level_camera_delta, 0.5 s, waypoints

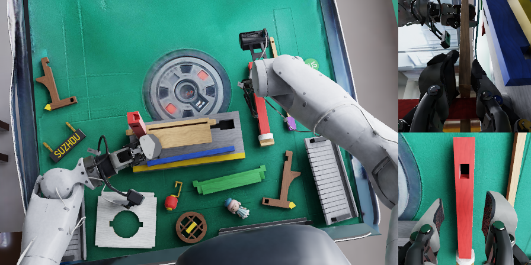R 156 1094 324, -3 97 24, 99 0 15, 47. L -104 1054 154, 92 4 39, -4 100 1, 13. Camera 1147, 0 98 17, 100 0 0

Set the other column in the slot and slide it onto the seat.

R499540508499501501499 L500500500500500500487
